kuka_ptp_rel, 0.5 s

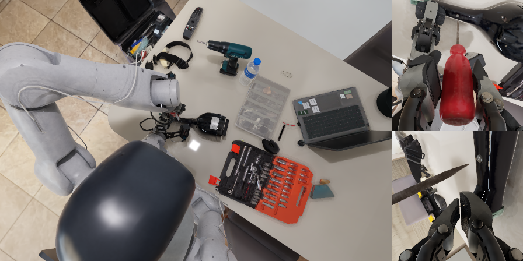R joints -61 -97 10 -87 50 20 -73, 344 190 49, 80 24 -55, -52 -15 -84, 0. L joints 114 70 -122 -119 -131 44 -2, 340 137 206, 6 -2 -100, 58 -81 5, 33. Camera 199 -61 1086, 14 10 -99, 56 -83 0

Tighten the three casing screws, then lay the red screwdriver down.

L: PTP_REL {A1 -1.11, A2 2.64, A3 1.31, A4 -0.05, A5 -6.24, A6 -1.55, A7 2.20}
L: GRIP(0.0)
